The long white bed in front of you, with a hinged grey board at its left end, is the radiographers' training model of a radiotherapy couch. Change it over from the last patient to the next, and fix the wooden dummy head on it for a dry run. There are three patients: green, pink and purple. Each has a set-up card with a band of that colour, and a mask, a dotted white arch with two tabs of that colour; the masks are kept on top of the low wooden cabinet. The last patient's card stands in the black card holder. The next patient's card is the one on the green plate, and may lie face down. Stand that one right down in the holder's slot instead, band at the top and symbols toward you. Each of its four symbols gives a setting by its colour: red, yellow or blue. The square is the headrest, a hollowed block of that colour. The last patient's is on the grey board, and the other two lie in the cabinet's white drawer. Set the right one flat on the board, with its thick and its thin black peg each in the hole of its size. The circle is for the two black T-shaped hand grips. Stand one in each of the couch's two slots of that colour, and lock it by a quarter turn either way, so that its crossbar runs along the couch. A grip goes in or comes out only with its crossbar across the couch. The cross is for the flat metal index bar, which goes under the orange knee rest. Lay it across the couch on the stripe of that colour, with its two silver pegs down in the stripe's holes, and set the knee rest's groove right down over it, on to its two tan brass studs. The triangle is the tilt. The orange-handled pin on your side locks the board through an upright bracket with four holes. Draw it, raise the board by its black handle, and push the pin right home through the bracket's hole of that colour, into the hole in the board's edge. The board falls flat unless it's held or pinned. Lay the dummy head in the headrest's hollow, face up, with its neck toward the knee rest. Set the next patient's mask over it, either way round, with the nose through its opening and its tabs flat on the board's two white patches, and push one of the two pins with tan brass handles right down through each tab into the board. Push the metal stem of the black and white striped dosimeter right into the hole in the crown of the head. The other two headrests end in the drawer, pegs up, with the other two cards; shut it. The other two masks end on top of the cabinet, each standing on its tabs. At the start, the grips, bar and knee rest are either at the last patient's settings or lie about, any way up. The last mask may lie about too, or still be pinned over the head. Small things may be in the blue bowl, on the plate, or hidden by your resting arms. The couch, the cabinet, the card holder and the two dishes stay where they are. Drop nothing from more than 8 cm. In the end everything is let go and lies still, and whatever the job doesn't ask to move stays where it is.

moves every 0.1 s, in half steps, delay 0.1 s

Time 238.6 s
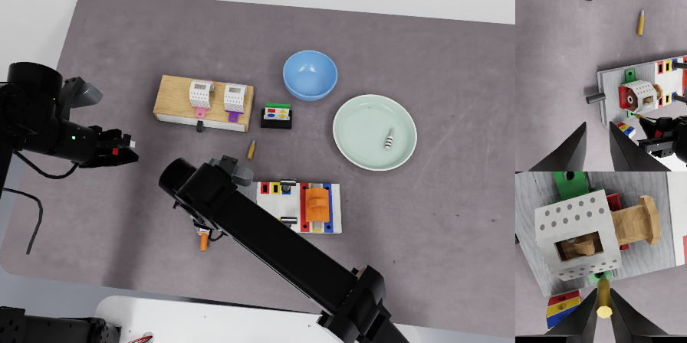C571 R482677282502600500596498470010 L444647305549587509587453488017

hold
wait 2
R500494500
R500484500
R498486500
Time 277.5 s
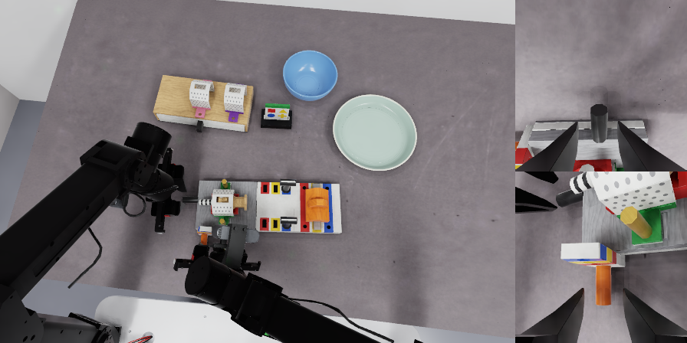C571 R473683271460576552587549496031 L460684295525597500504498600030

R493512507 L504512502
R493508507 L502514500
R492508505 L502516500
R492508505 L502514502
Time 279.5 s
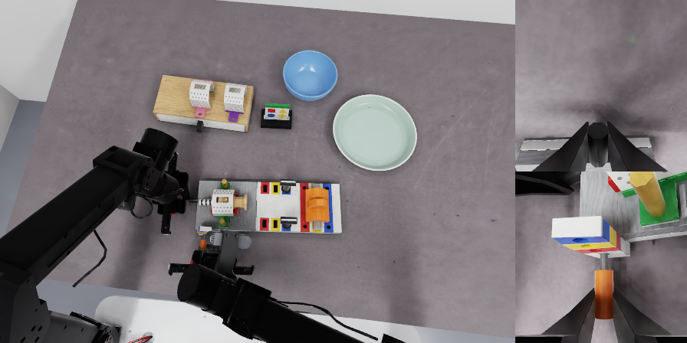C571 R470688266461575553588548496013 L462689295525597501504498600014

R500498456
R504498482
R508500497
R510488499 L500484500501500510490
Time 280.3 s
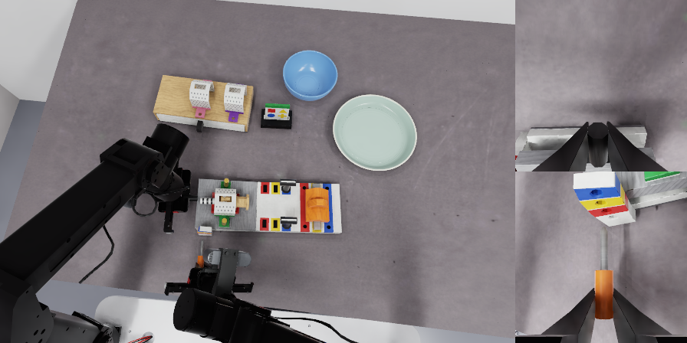C571 R470682260460575552587549496013 L462683295510600501504499600014

R509490509 L502480498501500514490
R507496511 L500484500501500512490
R505496506 L500486500501500510490
L500490500501500506490
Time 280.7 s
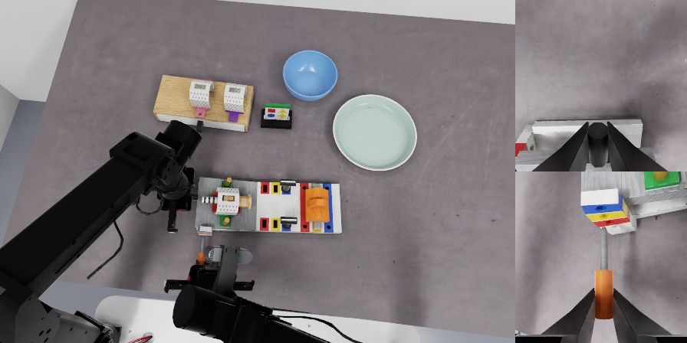C571 R470681262460575553587549495013 L462681295503600501504498600014

R502502496 L500494500
R501500494 L500496502
R502500496 L500496502
L500496502
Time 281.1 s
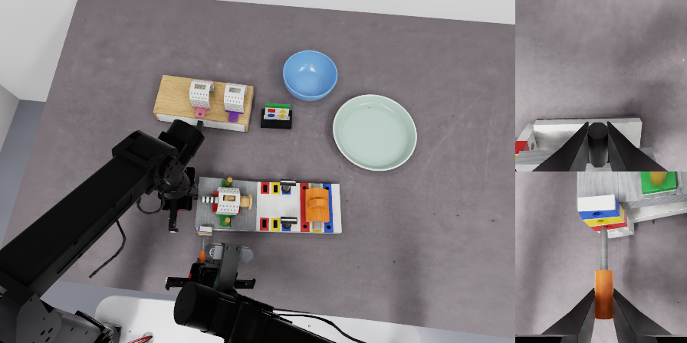C571 R471681262461576552587549495013 L462680295501600501504498600014

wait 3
R500500500
R498500502
R499500508
R499500512
R499502516
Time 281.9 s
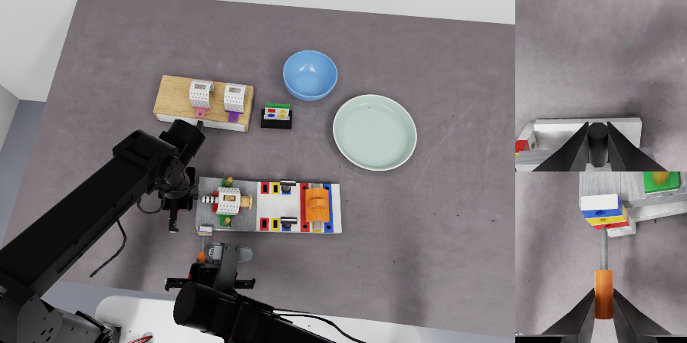C571 R470681262460576552587549496013 L462680295501600501504499600014

R500502518
R497500516
R495500516
R498500518
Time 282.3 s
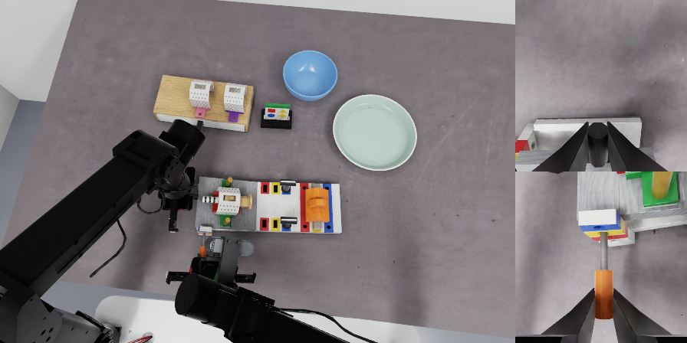C571 R471681265461576552587548496013 L462680295501600501504499600014

R497500514
R497500514
R497502516
R497500516
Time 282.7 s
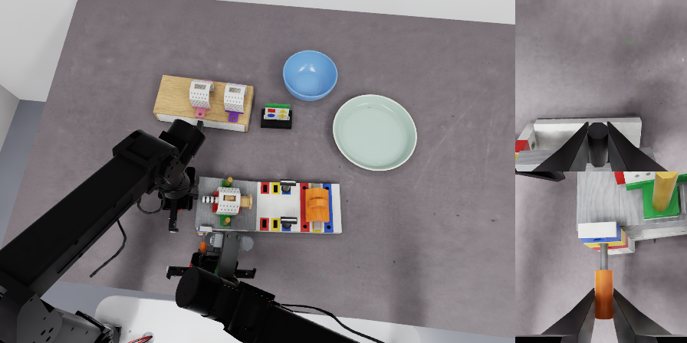C571 R471681267461576552588548496013 L462680295501600501504499600014

R497500516
R496500518
R500500500500500500490
R500500500
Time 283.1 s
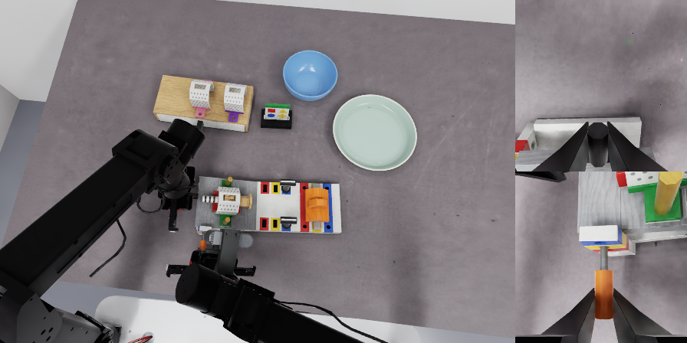C571 R471681268461577551588548496013 L462680295501600502505498600014

hold
R503502506
R503502506 L500502498
R502502504 L500504498500500498490
L500504498
L500504498
L500504498
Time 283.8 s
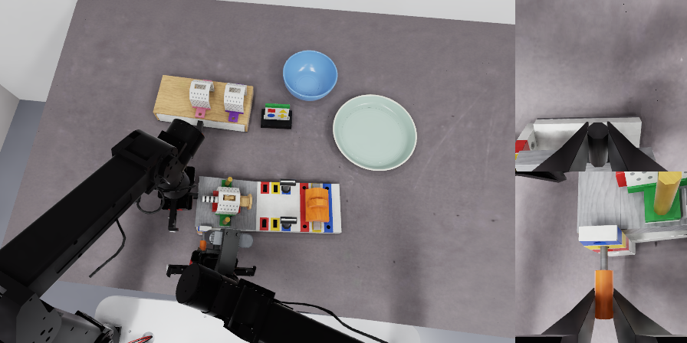C571 R471681268460576551588548496013 L462680295501600502505498600014

L500502496
L500502498
L500502498
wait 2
L500502498
L500504498500500498490
hold
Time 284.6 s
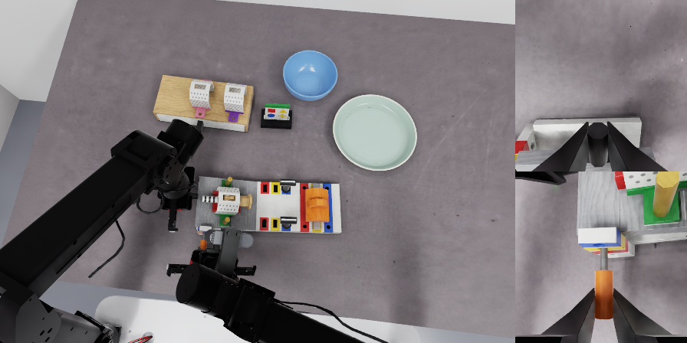C571 R471681268461576552588548496013 L462680295502600502505498600014

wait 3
R501500506
R501500510
R499500512 L500500498498500500490
R499500516
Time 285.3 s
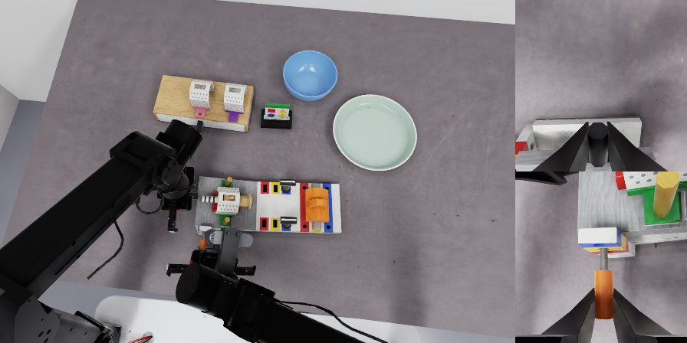C571 R471681269461576551588548496013 L462680295502600502505498600014

R501500516
R501496516
R500496518 L500502500
R500498518
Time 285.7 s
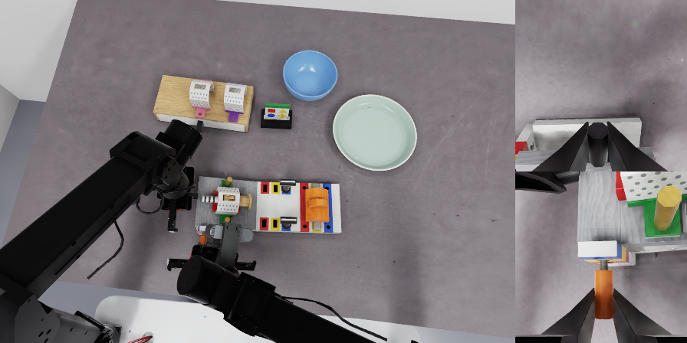C571 R471681271461576551588548496013 L462680295502600502505498600014

R501498512
R501498506
R501498506
R501498506
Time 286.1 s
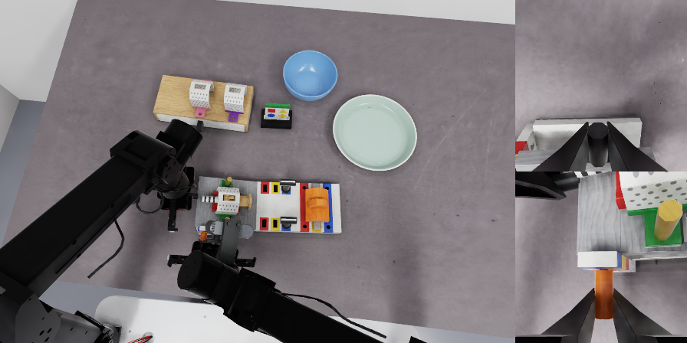C571 R471681272461576551588548496013 L462680295502600502505498600014

R501498506
R500498504
R500498504
R500498504
R500498504500500500514 L500500500502500500514
R500498504502500500513 L500500500502500500511
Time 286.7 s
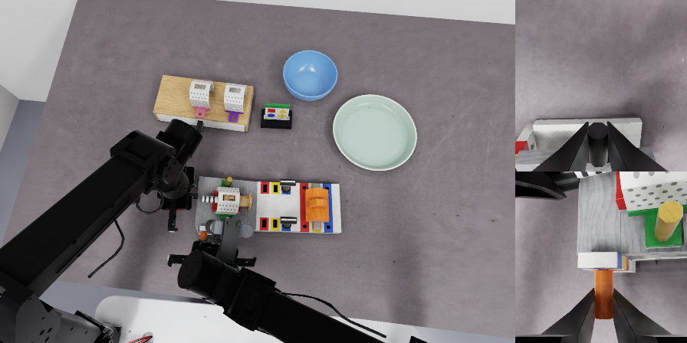C571 R471681272461577551588548496016 L462680295502600501505498600016

R500498502502500500509 L500500500502500500508
R493500493
R491502489
R493502493
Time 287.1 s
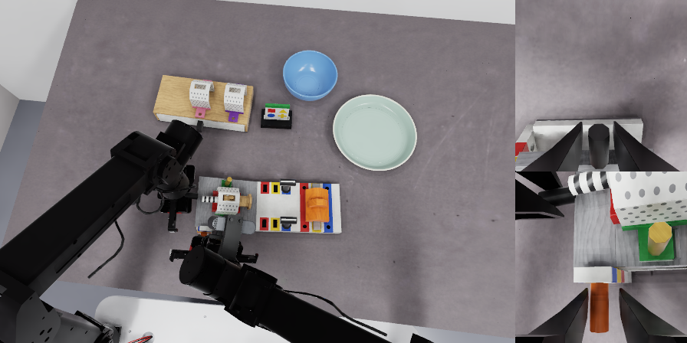C571 R472680274462576553588547495025 L462681295503600502505498600024

R495500494
R498500496
R511476489 L500474500
R527452484 L498448500
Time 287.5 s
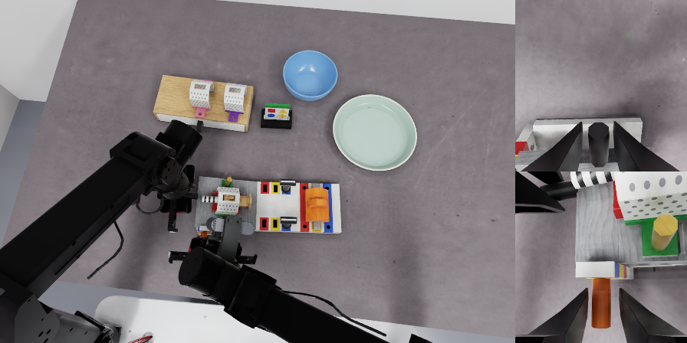C571 R472680273461576552588547496025 L462680295503600502505498600024

R547436482498500500540 L476430500500500502540
R561440485498502498540 L454428498498500502540
R569446490498500496531 L432436500496500502532
R574448493497500494512 L426442501498500502513
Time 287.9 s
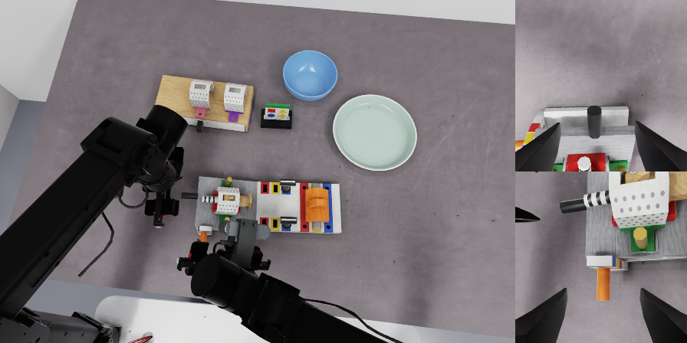C571 R479667270459575552587549497063 L457667296503600503504497600062

R548472496 L452468498
R522494496 L482488498
R508508495
R506506497
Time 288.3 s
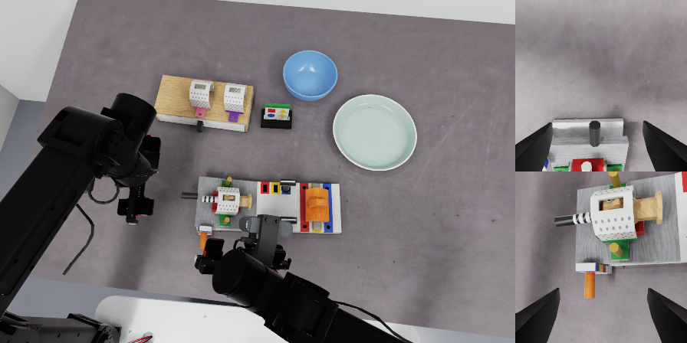C571 R486661270461576552588548496070 L449661296502600503504497600070

R504504498
R504504498
R504502498
hold
hold
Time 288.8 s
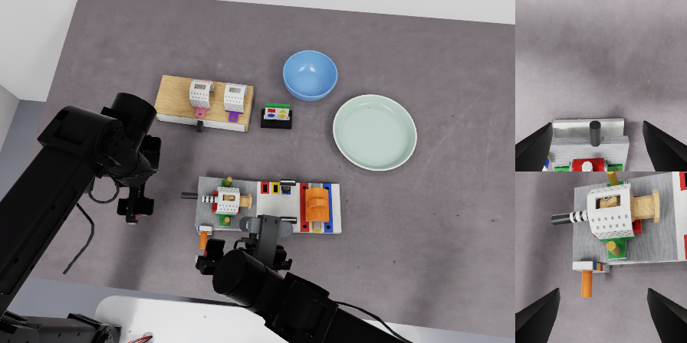C571 R487662270461577551588547496070 L449661296502600503504497600070

hold
hold
hold
hold
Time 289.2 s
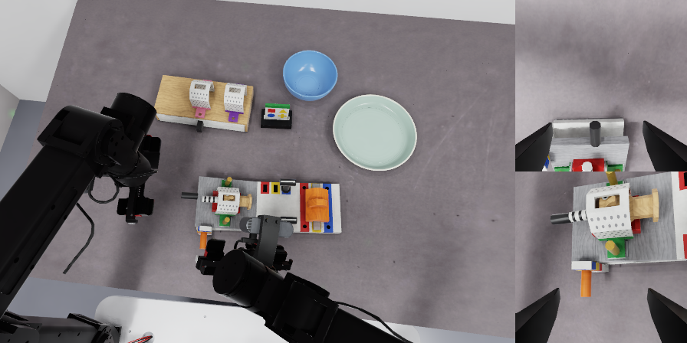C571 R487662270461577551588547496070 L449661296502600503504497600070

hold
hold
hold
hold
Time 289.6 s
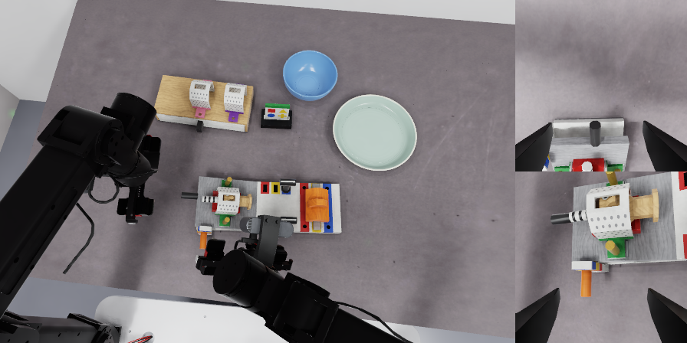C571 R487662270461577551588547496070 L449661296502600503504497600070

hold
hold
hold
hold
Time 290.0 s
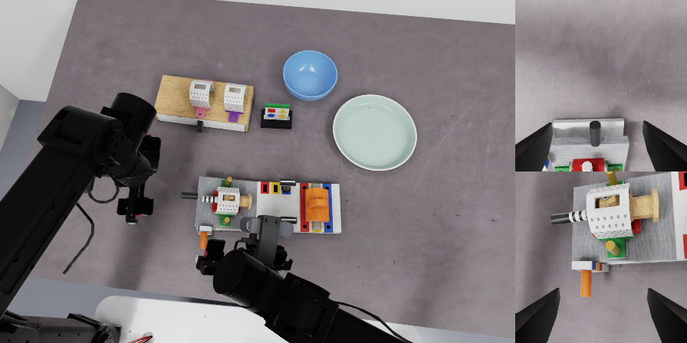C571 R487662270461577551588547496070 L449661296502600503504497600070

done
